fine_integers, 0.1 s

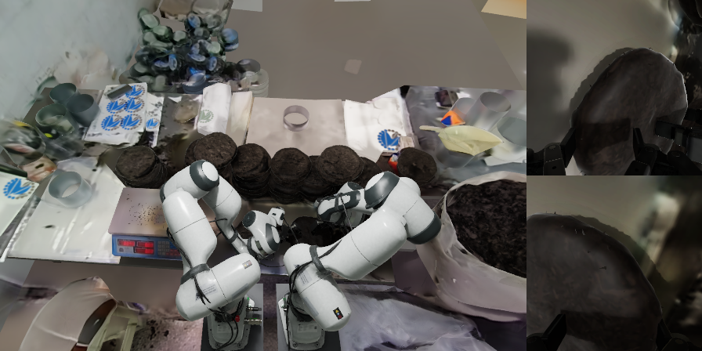R 342 -271 38, -19 27 -94, 23 -92 -32, 90. L 315 -140 57, 9 -59 -81, 30 -75 58, 64. Camera -189 16 1408, 53 -1 -85, -1 -100 0
34167,-27058,3780,-28039,-3786,2278,8960,31524,-14017,5747,24718,4229,-125,6384

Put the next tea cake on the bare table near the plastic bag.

32963,-23796,2948,-27594,-3761,2557,8955,31871,-17436,5569,24160,3921,-90,6373
